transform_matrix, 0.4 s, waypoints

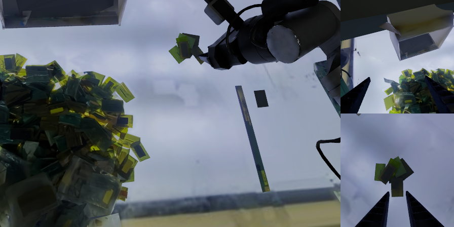R 518 -151 36, 34 30 -89, 61 -79 -3, 32. L 445 320 227, 81 -21 -55, -27 -96 -3, 103. Camera 159 193 847, 26 -27 -93, -15 -96 24
right matrix: 0.712 0.615 0.339 0.518 0.539 -0.788 0.298 -0.151 0.450 -0.030 -0.892 0.036; gripper: 0.032
left matrix: 0.520 -0.274 0.809 0.445 -0.178 -0.961 -0.212 0.320 0.835 -0.034 -0.549 0.227; gripper: 0.103

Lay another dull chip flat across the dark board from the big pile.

right matrix: 0.712 0.614 0.339 0.520 0.538 -0.789 0.298 -0.148 0.450 -0.030 -0.892 0.015; gripper: 0.031
